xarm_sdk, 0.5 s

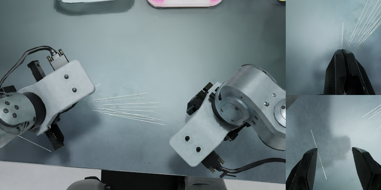R 174 -98 33, -18 16 -97, 70 71 -1, 45. L 205 103 34, 26 -42 -87, -85 -53 1, 0. Camera 150 6 717, 9 -1 -100, 3 -100 1
right.set_servo_cartesian([174.0, -97.8, 32.9, -179.3, -14.0, 135.4])
right.set_gripper_position(465)
left.set_servo_cartesian([205.4, 103.3, 34.5, 179.3, -29.6, -57.4])
left.set_gripper_position(0)

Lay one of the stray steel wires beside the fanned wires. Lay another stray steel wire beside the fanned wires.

right.set_servo_cartesian([174.6, -128.9, 36.2, -180.0, -14.6, 150.4])
right.set_gripper_position(469)
left.set_servo_cartesian([185.3, 72.4, 32.0, 179.4, -29.4, -81.4])
